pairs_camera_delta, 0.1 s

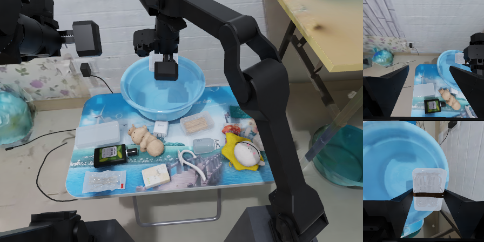R -47 -176 686, -11 30 95, -1 -95 30, 56. L -251 -158 498, -5 -19 98, 100 -9 4, 86. Camera 578, -1 -61 -79

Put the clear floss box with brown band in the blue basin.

R: position x=-2 y=+1 z=+1 rotation rx=-0.1 ry=+0.0 rz=-0.3 grip=-11 | L: position x=+0 y=+0 z=+0
